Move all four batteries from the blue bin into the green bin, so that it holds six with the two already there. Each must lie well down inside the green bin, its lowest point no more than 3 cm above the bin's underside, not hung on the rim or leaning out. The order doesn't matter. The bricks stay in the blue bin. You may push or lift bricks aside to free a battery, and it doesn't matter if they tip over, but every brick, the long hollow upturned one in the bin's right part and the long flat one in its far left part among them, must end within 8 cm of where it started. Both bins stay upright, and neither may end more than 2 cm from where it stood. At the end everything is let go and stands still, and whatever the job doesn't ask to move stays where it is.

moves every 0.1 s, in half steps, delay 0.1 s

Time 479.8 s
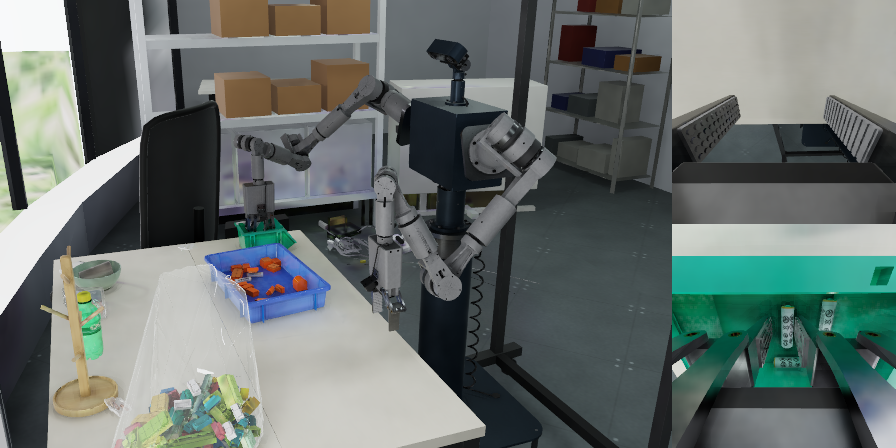C520 R438702762501600501407502465024e469647820 L528686589503600502465499594082e563664598

R500404483499514502500
R505414468499526502500
R513452439500550500500
R520484416500574500500
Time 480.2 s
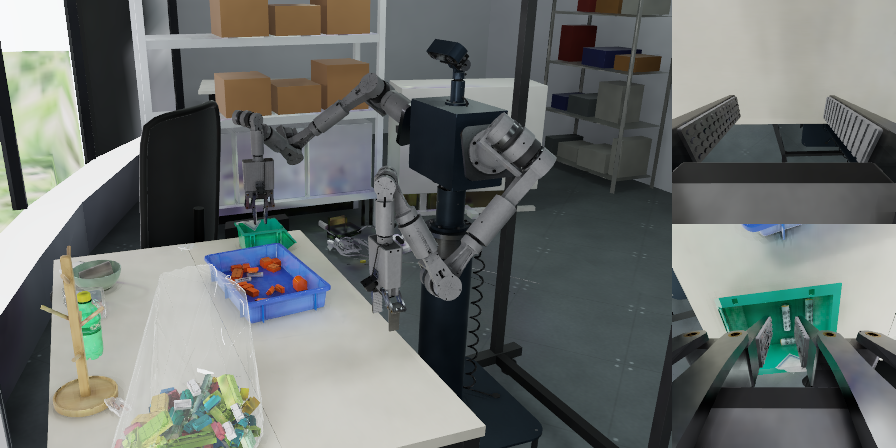C520 R439684757501600501402501482024e464641811 L528686589503600502465499594082e563664598

R527500406498576499500
R529506406498578499500
R529506406498580499500
R530506405498578499500
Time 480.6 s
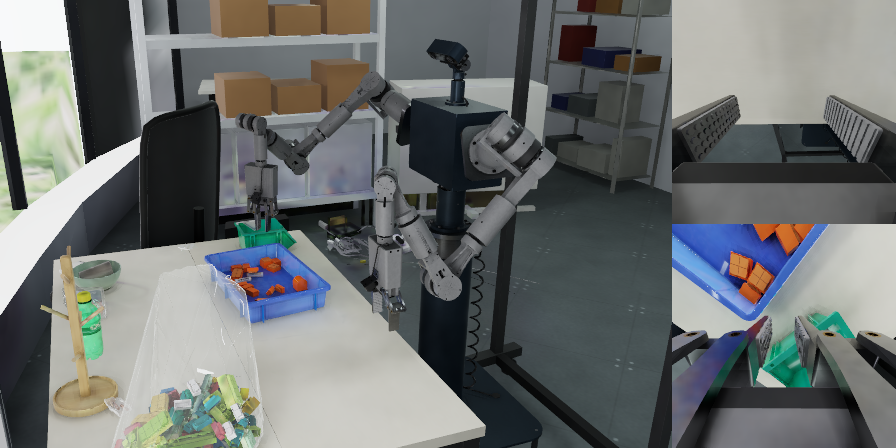C520 R444684739500600500410500544024e470643790 L528686589503600502465499594082e563664598

R531506407498578499500
R531504407498578499500
R531508409498576499500
R529512408500576500500
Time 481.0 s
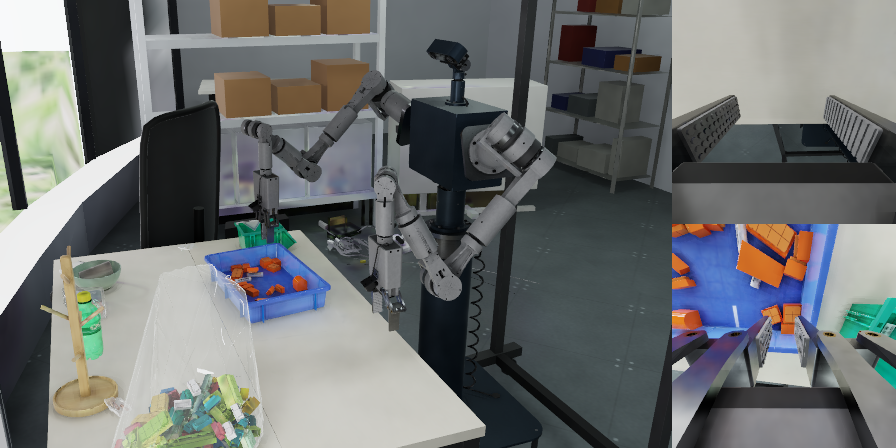C520 R450685720499600499454500589024e480644770 L528686589503600502465499594082e563664598

R521528431501556498500
R511540453499536497500
R502540477500520500500e498502506
R498536495e481504523
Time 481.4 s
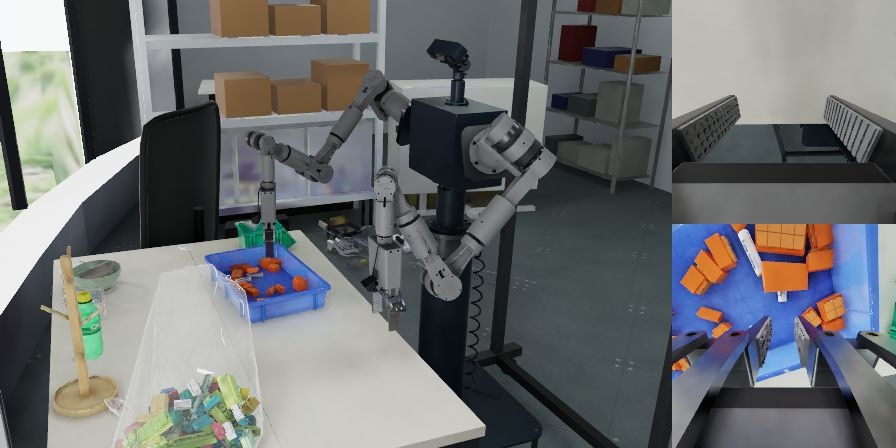C520 R453691706499600498491501600024e488642759 L528686589503600502465499594082e563664598

R494520506
R499504504
hold
hold
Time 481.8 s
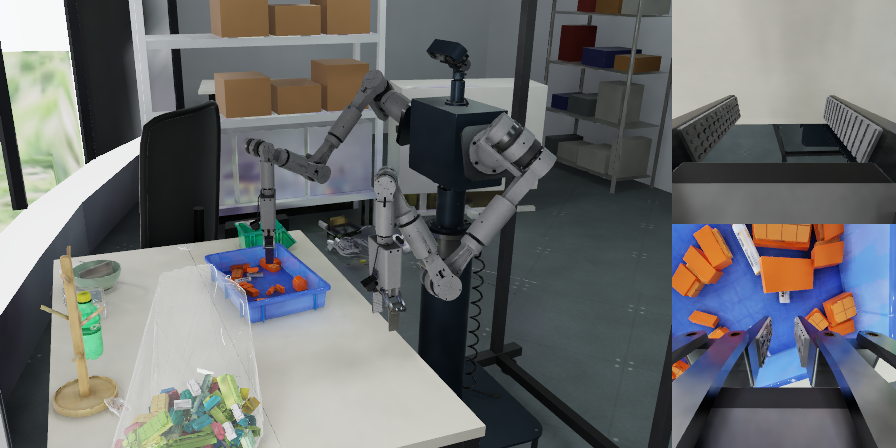C520 R452695706499600499492501600024e486642761 L528686589503600502465499594082e563664598

R492508499500498500500
R483514500500494500500
R478528503500494500500
R475540504500494500500e479498522
R486542503e481500523
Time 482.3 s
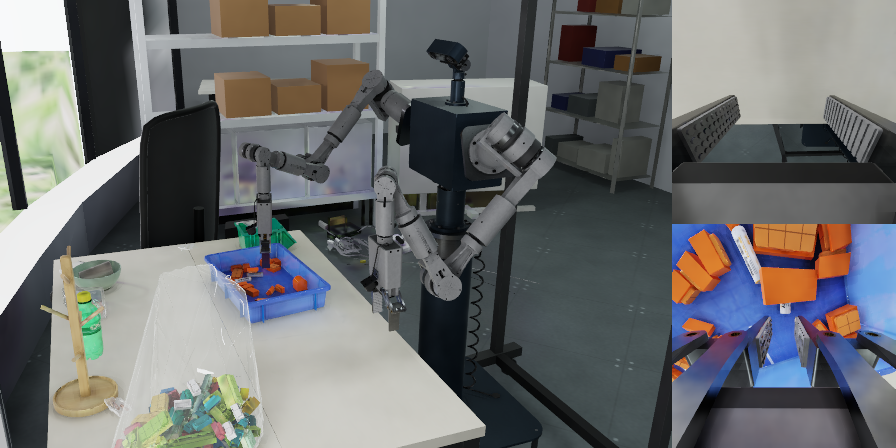C520 R449700705499600498488502599024e485642762 L528686589503600502465499594082e563664598

R490540505
R495528502
R497518501
R498508499
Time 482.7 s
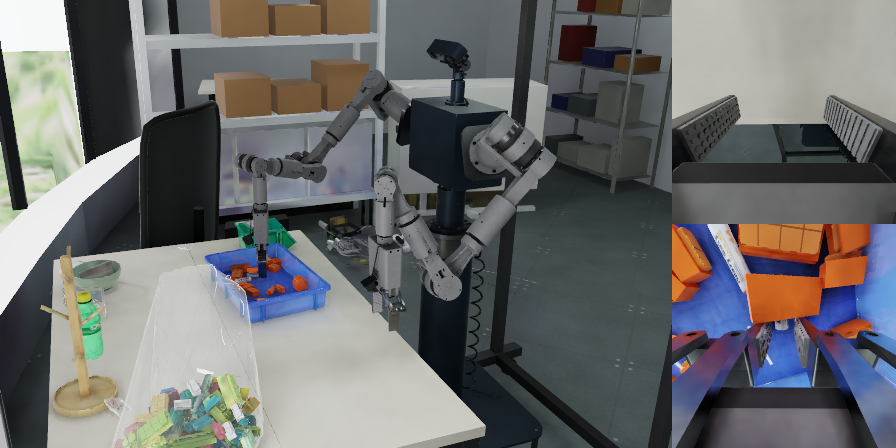C520 R446707706499600499488501599024e483643765 L528686589503600502465499594082e563664598

R500504500e485494512
R500502500500500500475e483492513
R499500504500500500475
R497500501500500500486
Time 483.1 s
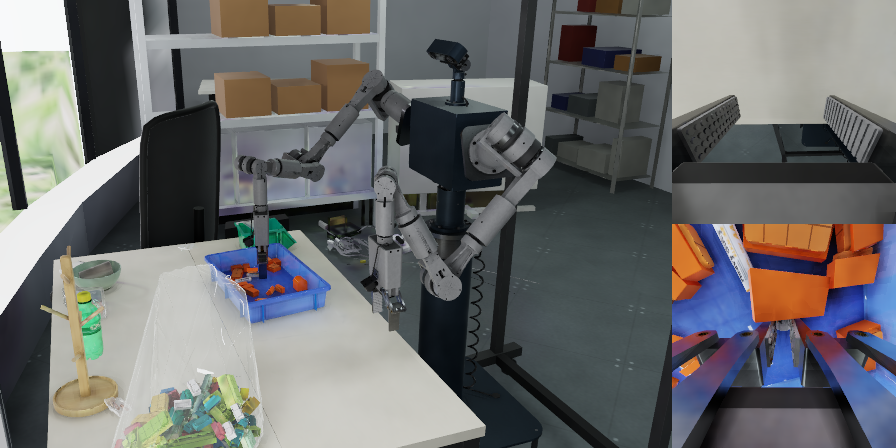C520 R447707705499600498487502599014e481642766 L528686589503600502465499594082e563664598

R497500501500500500488
R500500500500500500488
R500500500500500500488
R514494503
R526490503
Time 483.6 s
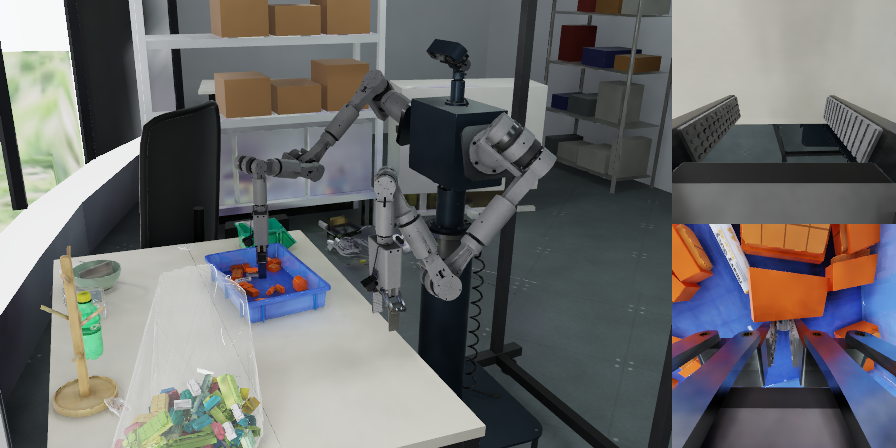C520 R447707706499600499487501599013e481642767 L528686589503600502465499594082e563664598

R537486505
R544480507
R524444511e483490511
R502410513e464466506
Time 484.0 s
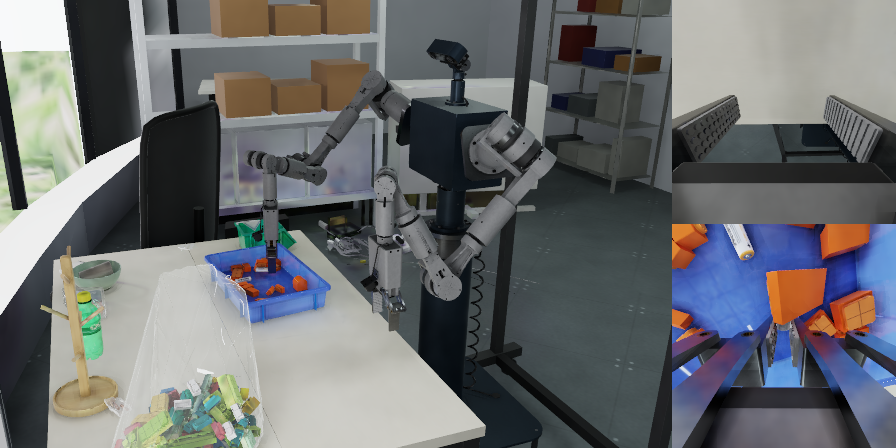C520 R455703708500600499487501599013e482645769 L528686589503600502465499594082e563664598

R486402538499476502490
R487408561499456502490
R479442582499438502490
R478476592500422500490
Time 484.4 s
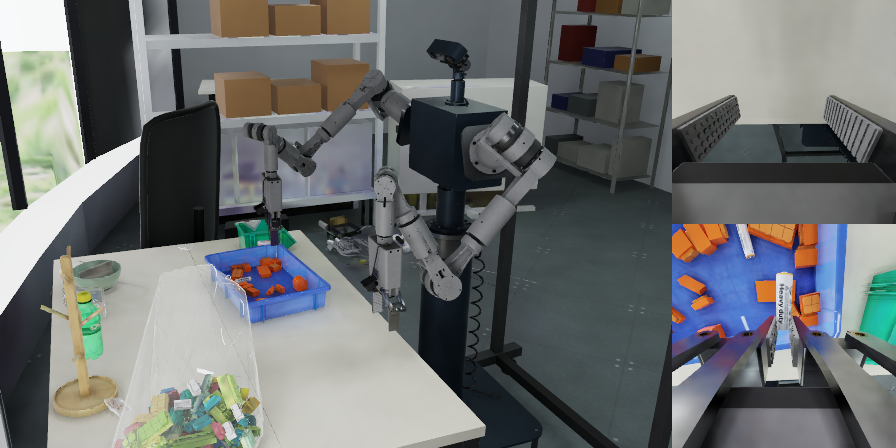C520 R454683717500600498463502593013e473639776 L528686589503600502465499594082e563664598

R477492598502420501490
R479500599501418503490
R481502600499418502490
R480502603500420500490
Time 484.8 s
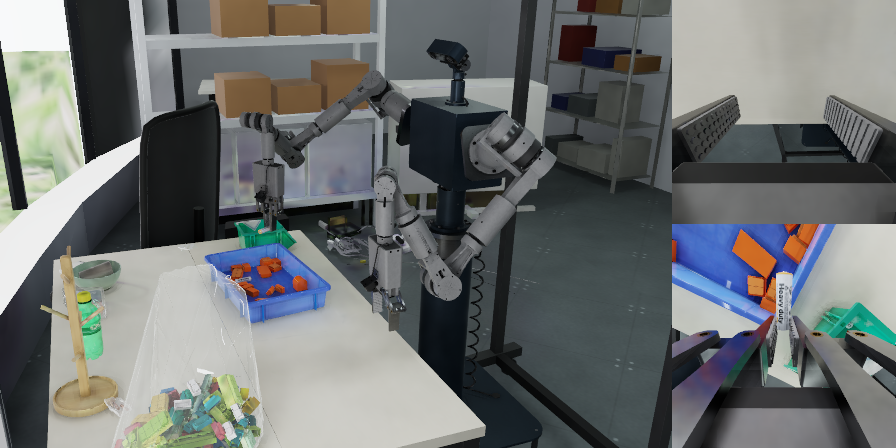C520 R449681738501600498414501551013e464637796 L528686589503600502465499594082e563664598

R479502601502420501490
R479500601502418501490e488480604
R483504596502426501490e496482600
R485508590502436501490
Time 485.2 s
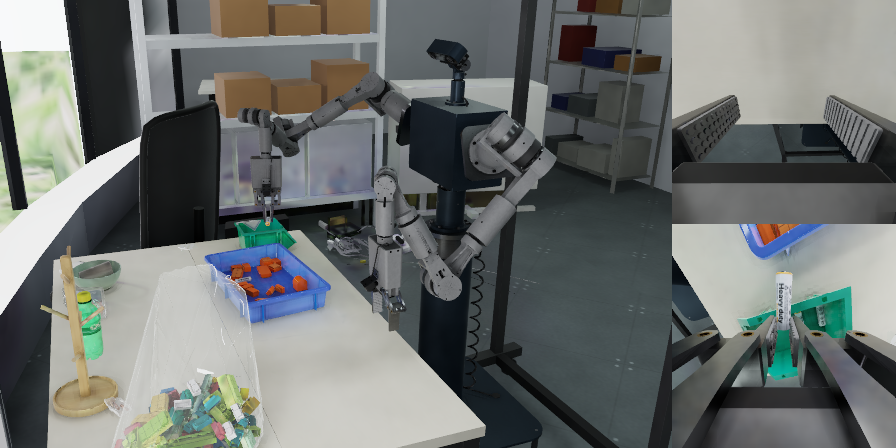C520 R445682759501600500401501487013e460634819 L528686589503600502465499594082e563664598

R488516564502464501490
R492524540502492501490
R498514518
R500504506
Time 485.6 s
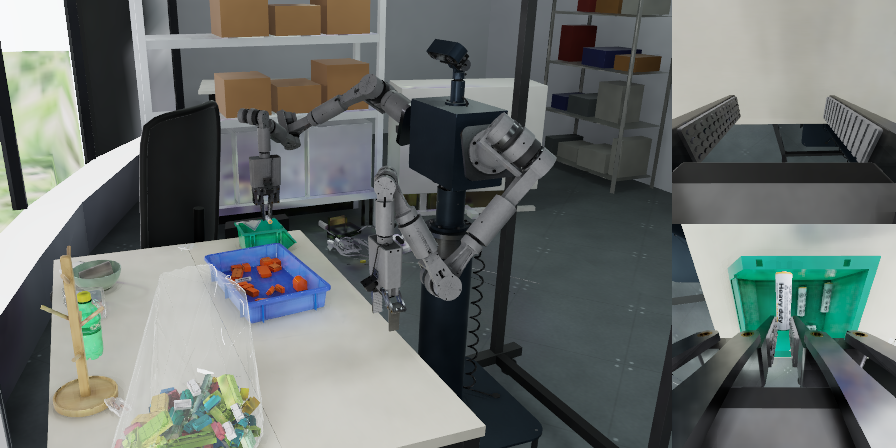C520 R443685770501600500406501465013e461632832 L528686589503600502465499594082e563664598

hold
hold
R498516499
R494534498
R492560497
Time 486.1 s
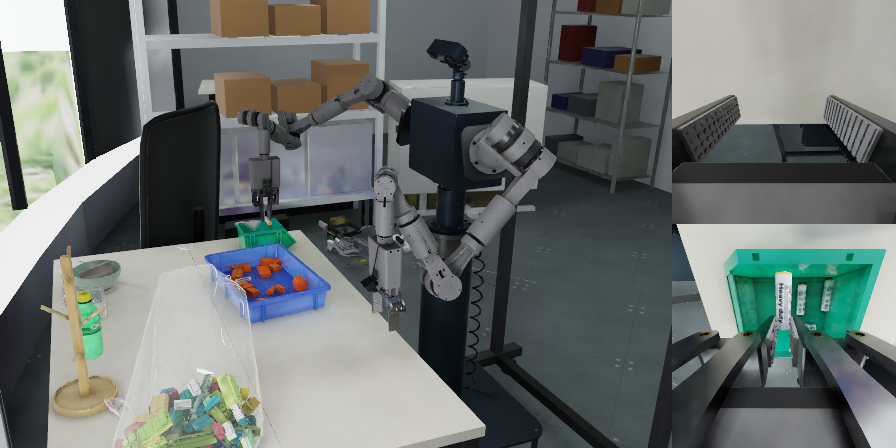C520 R442687770500600500406500465013e462633833 L528686589503600502465499594082e563664598

R492582497
R500574500
R504558501
R504540501
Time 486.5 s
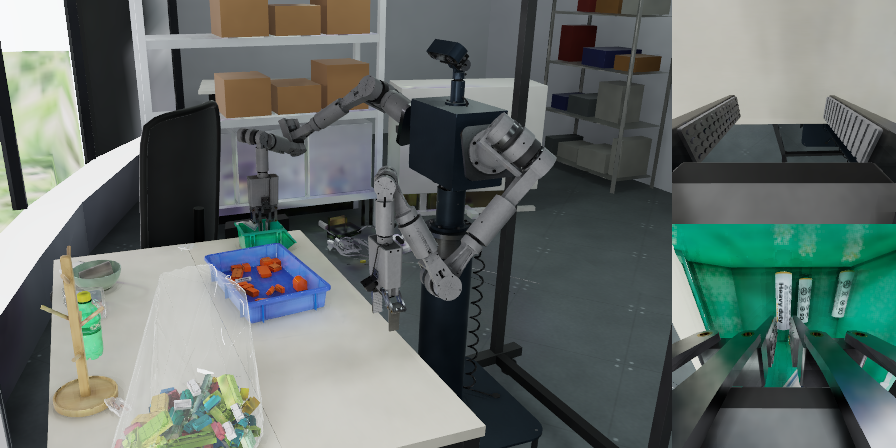C520 R440702770501600501407501465013e466639834 L528686589503600502465499594082e563664598

R504526501
R500514500500500500514
R502504501500502500514
R502500501500500500512
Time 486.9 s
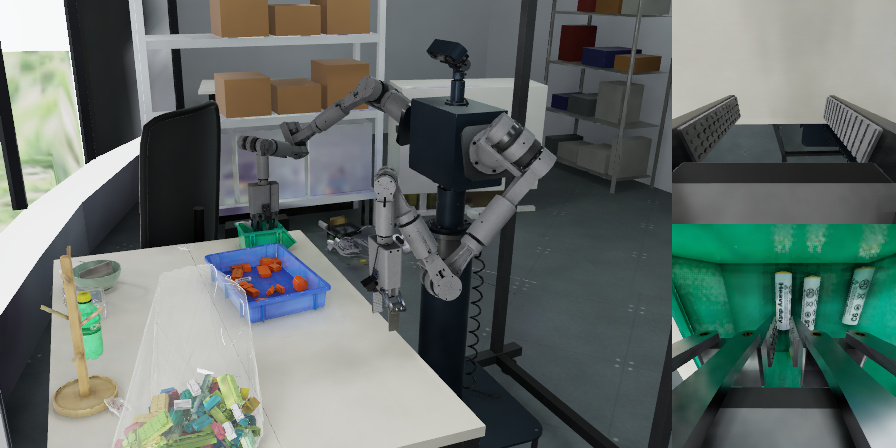C520 R441707769501600501406501465017e467641834 L528686589503600502465499594082e563664598

R500502500500500500505
hold
hold
R500484500
R500470500
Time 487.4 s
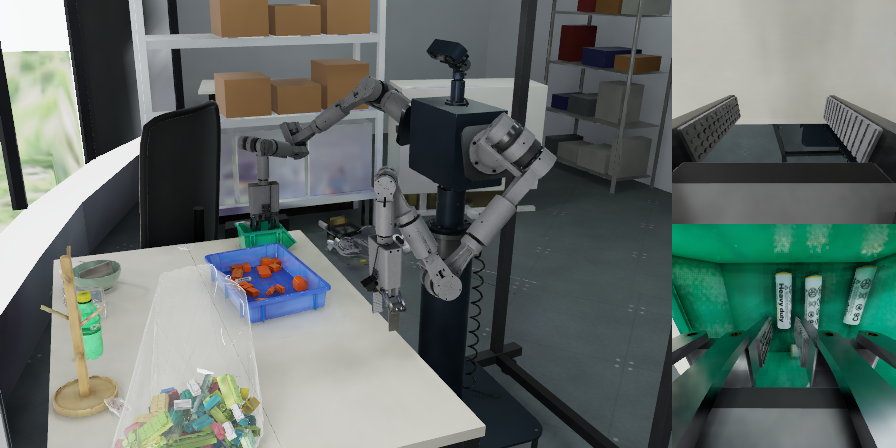C520 R441707770501600501406501465024e467640834 L528686589503600502465499594082e563664598

R498436499
R498406499
R495406483499508502500
R496412469497516501500
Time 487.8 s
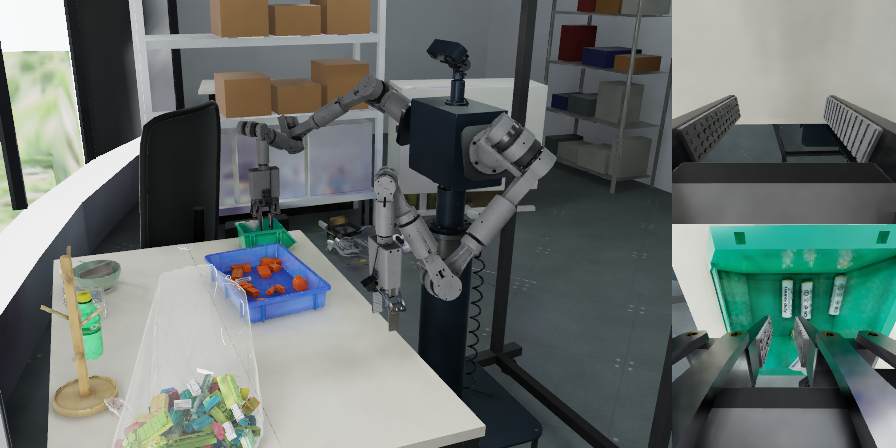C520 R442692770501600501406502466024e463636831 L528686589503600502465499594082e563664598

R498448434497536501500
R498486399497556501500
R505500385496560499500
R507504381498562499500
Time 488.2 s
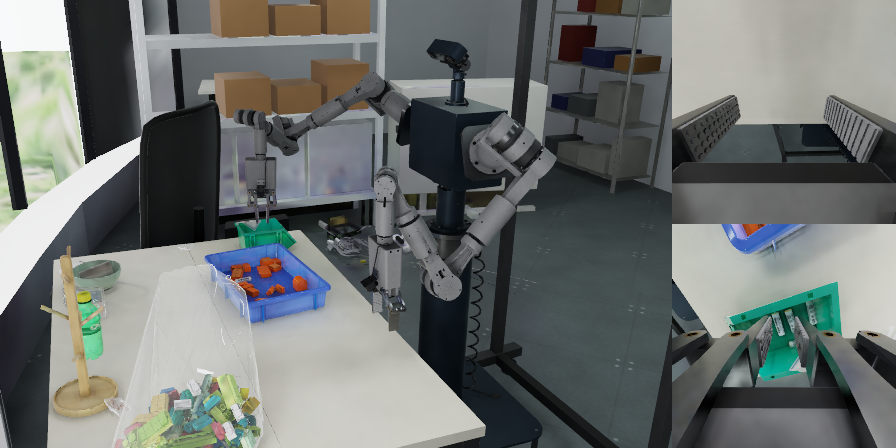C520 R441683754500600499400500500024e460634815 L528686589503600502465499594082e563664598

R507504381497562501500e524518375
R508506382496562501500e531512379
R510508383496562499500
R508504382498562499500
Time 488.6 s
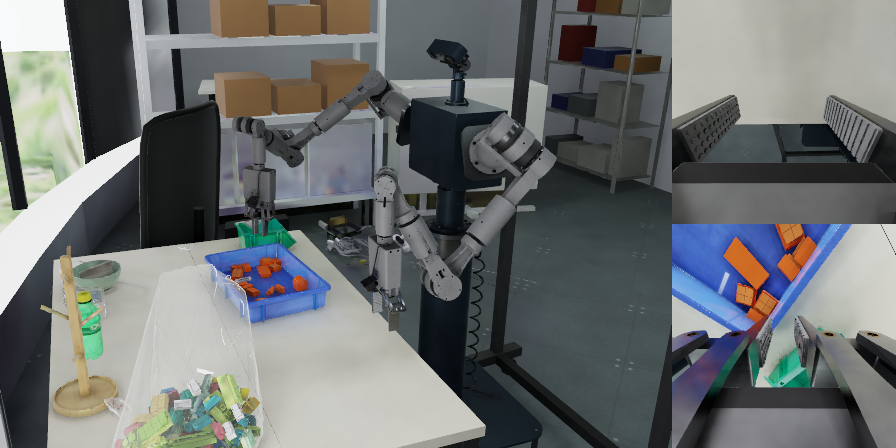C520 R442685730499600498413500549024e465636790 L528686589503600502465499594082e563664598

R508506384498562499500
R509512386498560499500
R503526414500544500500
R501542439500528500500
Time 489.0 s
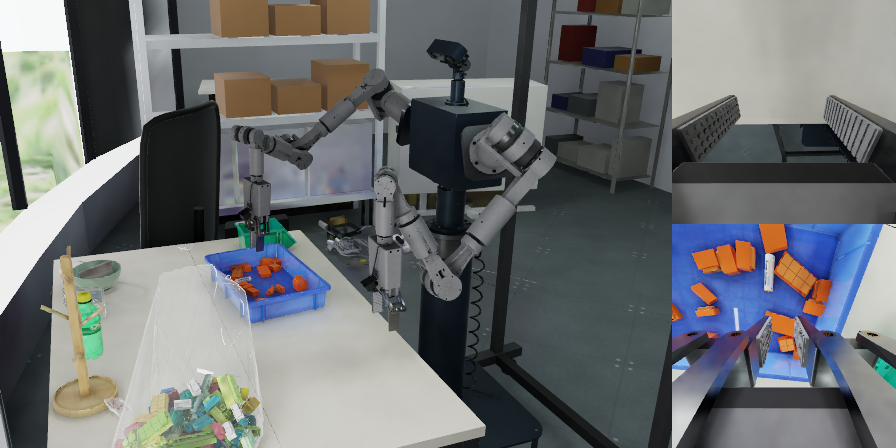C520 R443687706497600497444501583024e472632769 L528686589503600502465499594082e563664598

R499542468500514500500
R498534489
R497518497
R500504500
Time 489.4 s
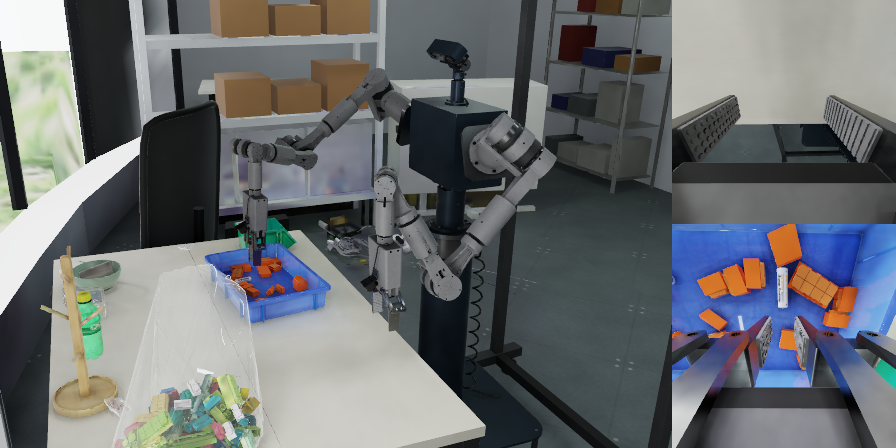C520 R441695700496600497453500588024e476631763 L528686589503600502465499594082e563664598

hold
hold
R493508495
R486516491
R483528488
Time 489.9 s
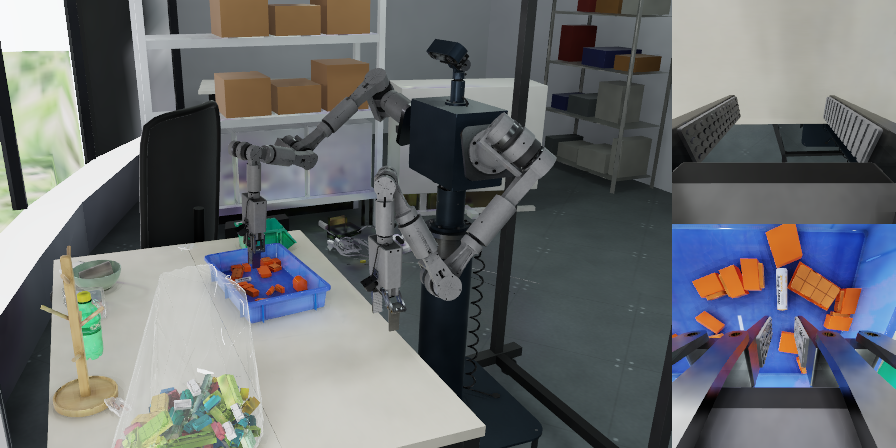C520 R440697699497600498452500588024e476631762 L528686589503600502465499594082e563664598

R483540488
R490540492
R493536495
R494526498
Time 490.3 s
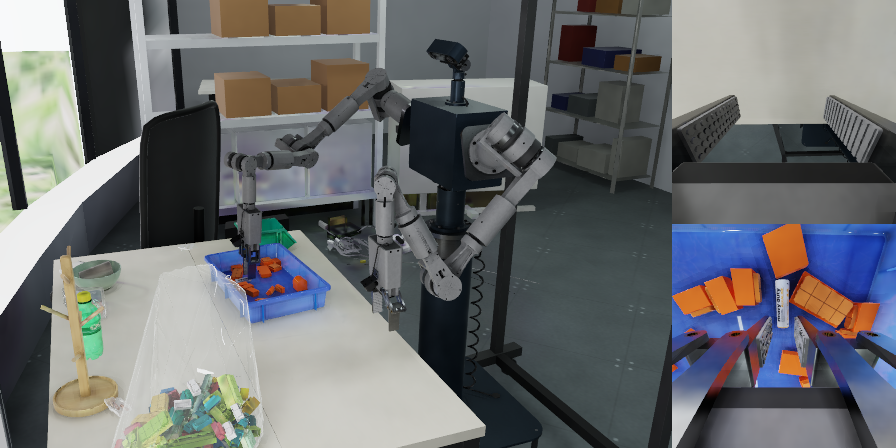C520 R437705697496600498453500588024e477629760 L528686589503600502465499594082e563664598

R496516499
R497506497
R498502499e492490505
R500502500500498500476e491492507
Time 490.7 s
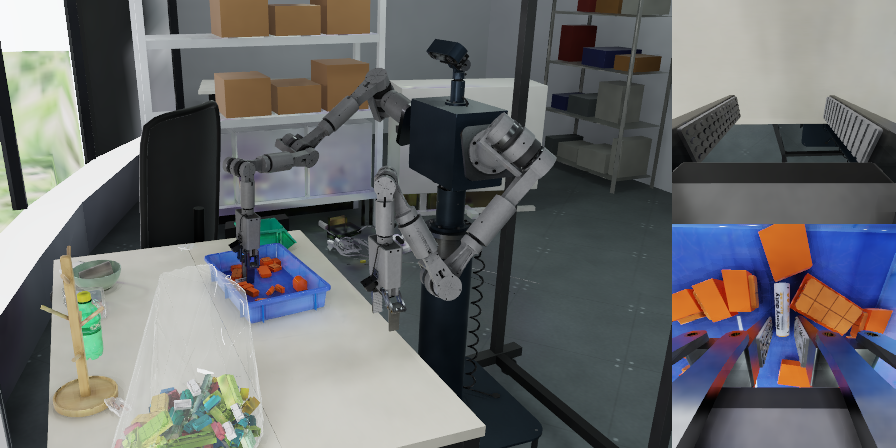C520 R436707697497600497452501588024e477628759 L528686589503600502465499594082e563664598

R497500503500500500476
R500500500500500500486
R500500500500500500488
R500500500500500500488
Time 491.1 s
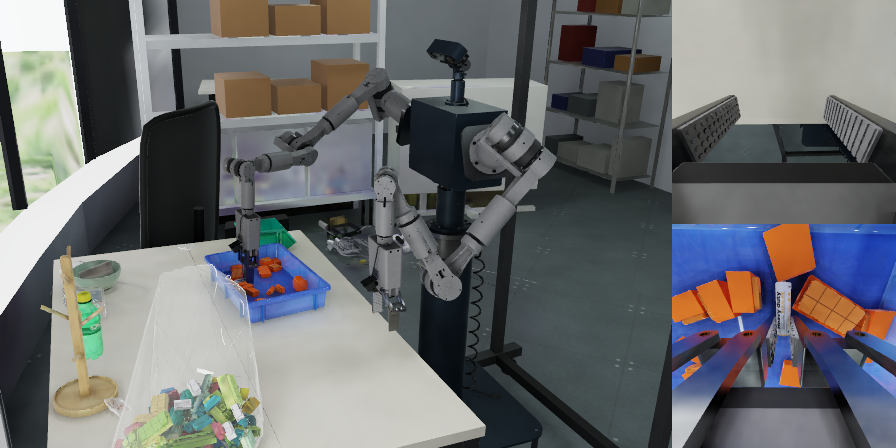C520 R436707696497600497452501588013e476627760 L528686589503600502465499594082e563664598

R500500500500500500488
R499484502
R501466504
R500430511
R500400517500498500490
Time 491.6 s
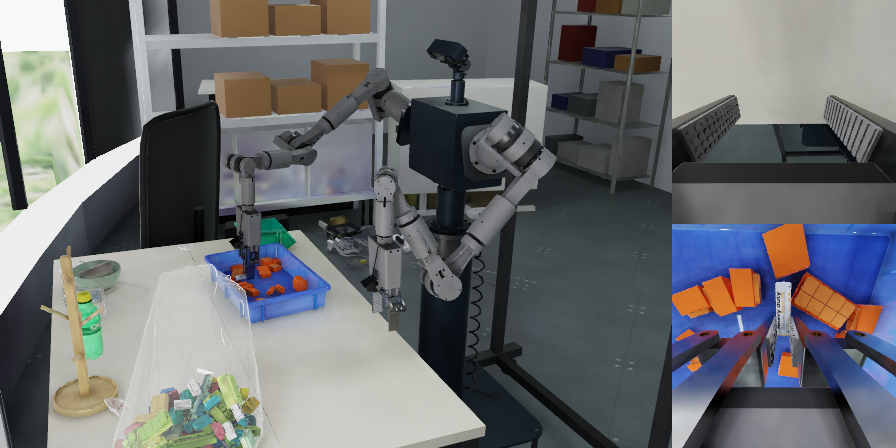C520 R437702698497600498452501588013e475627761 L528686589503600502465499594082e563664598

R502400543499480502490
R506412572499464502490
R507450598500450500490
R509484618500438500490
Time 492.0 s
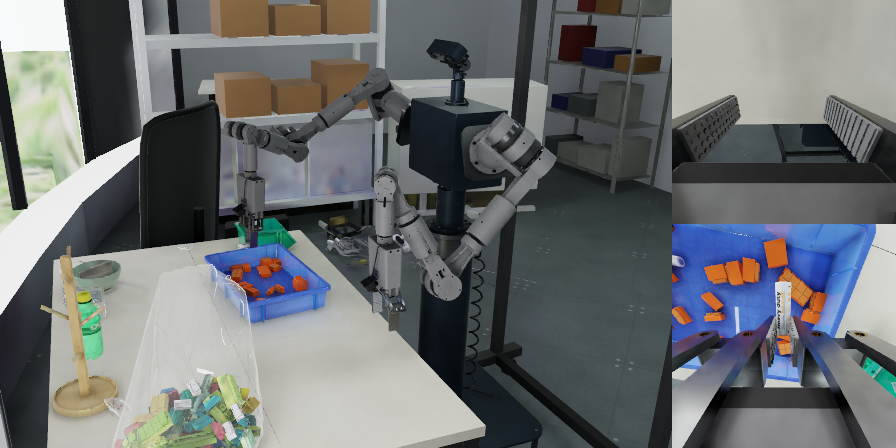C520 R439682709498600497435501576013e468627772 L528686589503600502465499594082e563664598

R511500623502436501490
R512504626502436501490
R512502626502436501490
R512504626504436501490
